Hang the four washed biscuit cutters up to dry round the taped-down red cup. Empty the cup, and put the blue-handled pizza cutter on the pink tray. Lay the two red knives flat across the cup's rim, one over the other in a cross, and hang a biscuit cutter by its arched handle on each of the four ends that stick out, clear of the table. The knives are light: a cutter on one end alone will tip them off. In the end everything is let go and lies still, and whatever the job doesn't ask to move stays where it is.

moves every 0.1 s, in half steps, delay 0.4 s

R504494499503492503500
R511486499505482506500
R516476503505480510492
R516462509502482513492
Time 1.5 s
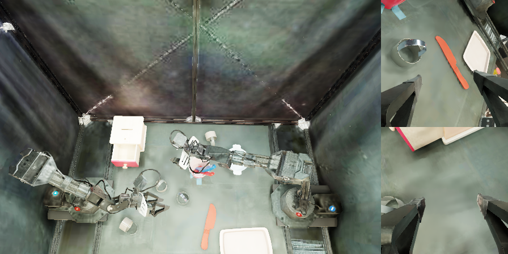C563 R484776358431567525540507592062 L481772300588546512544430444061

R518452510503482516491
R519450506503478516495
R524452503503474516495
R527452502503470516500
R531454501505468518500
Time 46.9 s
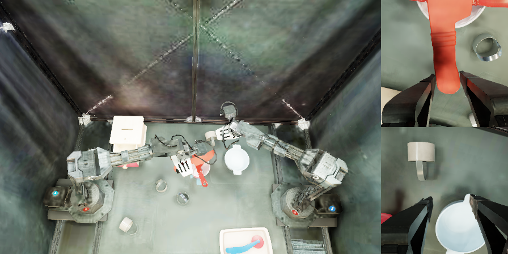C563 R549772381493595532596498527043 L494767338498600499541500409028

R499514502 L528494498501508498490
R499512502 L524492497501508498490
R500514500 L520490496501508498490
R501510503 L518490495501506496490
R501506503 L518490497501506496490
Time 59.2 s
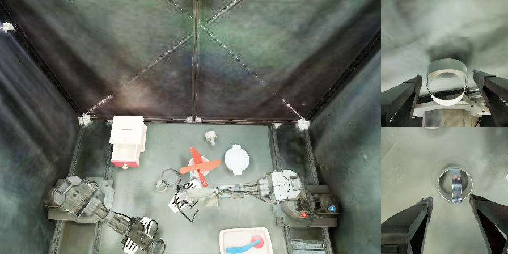C563 R495788310482597518570500571043 L440802278456586527451502413061

R506512506501500496484 L502500501501498498484
R505508506501502498485 L500500500500500500492
R503506503501500498487 L500500500500500500492
R502506501499500497490 L500500500500500500492
R501506496498500499493
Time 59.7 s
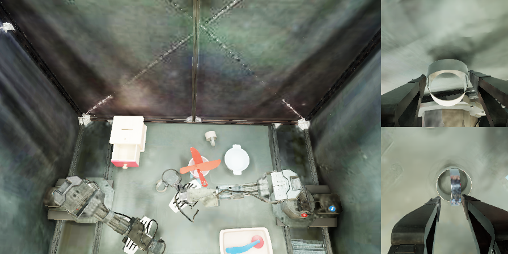C563 R496789310482597518570499571021 L440802278456586527451503413051

R504506501
R504506501
R504506501
R503504499
R496480486 L500476500
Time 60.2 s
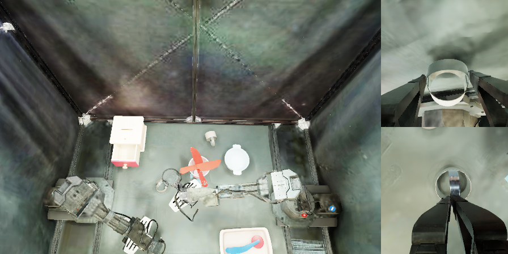C563 R496789311482597518570500571000 L440802278456586527451503413051

R487456475 L500452500
R480434462 L503432499
R469416452 L508424496
R475436461500498506500 L508446496
R481460475500498506500 L508470496
R487476488 L508486494
R488478492500500506500 L508490494
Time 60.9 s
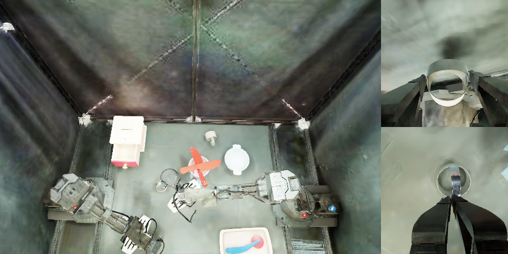C563 R495785309486597519571497571000 L439796279455585528451503413051

R488478492500500506500 L508490494
R486478491500500506500 L508490496
R490482493 L506492495
R496488492 L503494497
R497494495
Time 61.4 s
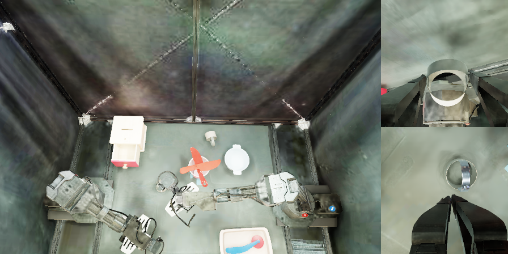C563 R494781306486597519570496571000 L439792279455585528451503413051

R499494497
R498494499
R500496500
hold
hold
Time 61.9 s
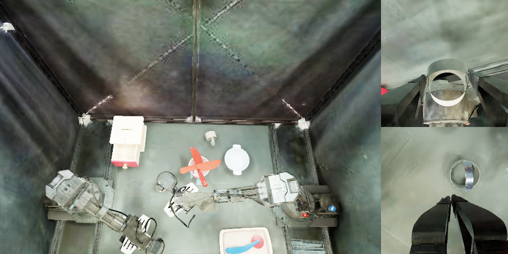C563 R493779305484597519570498571000 L440790278456586527451503413051

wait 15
R513508512498500499524
R526518525498500499524
R525528535498502499533
R521538540498502499519
R510552535500502500510
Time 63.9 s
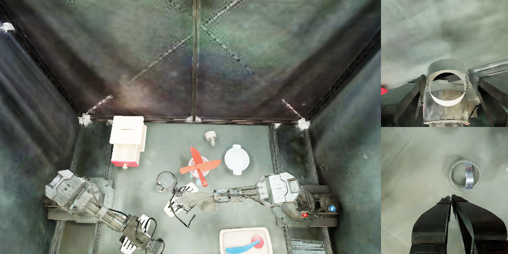C563 R493778305484597519570498571003 L440790278457586527451503413051

R500562527
R497550518
R497544516
R502536513
R503532511500502494500
